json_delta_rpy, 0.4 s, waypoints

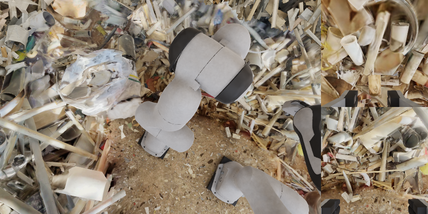R 325 -228 316, 0 -1 -100, 1 -100 1, 78. L 374 138 87, -45 -8 -89, 17 -98 0, 35. Camera -45 218 1037, 15 9 -98, 53 -85 0

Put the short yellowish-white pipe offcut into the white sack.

{"left": {"position": {"x": -22.6, "y": -5.7, "z": -47.5}, "rotation": {"roll": -0.2, "pitch": -0.1, "yaw": 0.0}, "grip": 0.49}}
